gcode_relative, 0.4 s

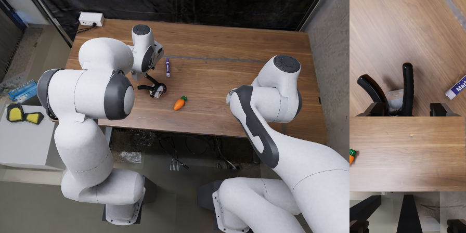R 324 -248 309, 0 1 -100, -1 -100 -1, 78. L 571 189 139, 0 0 -100, 83 -56 0, 42. Camera -21 23 1046, 36 2 -93, 7 -100 1

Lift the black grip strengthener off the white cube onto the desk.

T2 G91 G1 X1.9 Y-1.3 Z-40.6 A-0.1 B-0.1 C-0.6 S42.2
